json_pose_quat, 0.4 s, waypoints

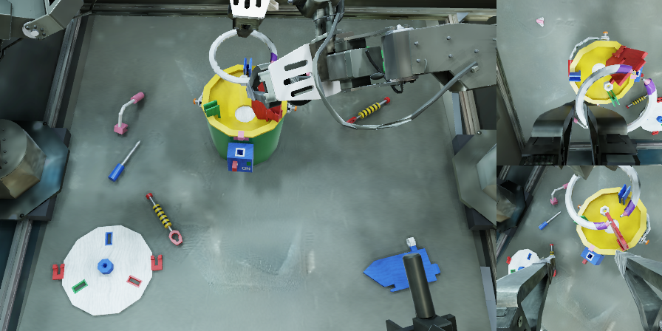R 13 -15 300, 38 56 -73, 53 -79 -33, 63. L 150 27 260, 0 2 -100, -100 3 0, 9. Camera -374 3 836, 44 2 -90, 3 -100 -1
{"right": {"position": [0.013, -0.015, 0.300], "rotation": [0.246, -0.905, -0.217, -0.271], "gripper": 0.063}, "left": {"position": [0.150, 0.027, 0.260], "rotation": [0.007, -0.697, 0.717, 0.006], "gripper": 0.009}}

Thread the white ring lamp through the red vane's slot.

{"right": {"position": [0.008, -0.003, 0.309], "rotation": [0.221, -0.927, -0.188, -0.238]}, "left": {"position": [0.143, 0.024, 0.258], "rotation": [-0.002, -0.689, 0.724, 0.002], "gripper": 0.000}}
